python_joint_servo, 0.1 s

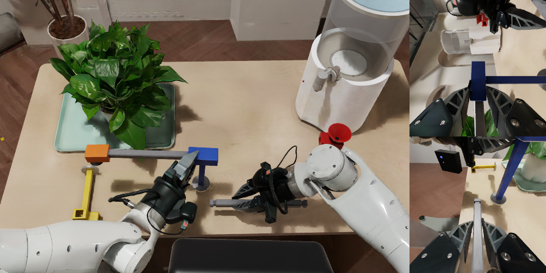R joints -63 -49 47 -91 11 16 63, 377 -34 68, -3 75 -66, 100 3 -1, 16. L joints 33 -30 22 -114 20 34 41, 431 78 184, 86 -51 -1, 1 5 -100, 26. Camera -36 37 965, 56 2 -83, 3 -100 0
right.servo_j([-1.105, -0.862, 0.824, -1.583, 0.184, 0.284, 1.103])
right.gripper.move(0.016)
left.servo_j([0.575, -0.526, 0.388, -1.989, 0.344, 0.598, 0.724])
left.gripper.move(0.026)

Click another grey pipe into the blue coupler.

right.servo_j([-1.032, -0.832, 0.870, -1.601, 0.227, 0.340, 1.170])
right.gripper.move(0.000)
left.gripper.move(0.000)
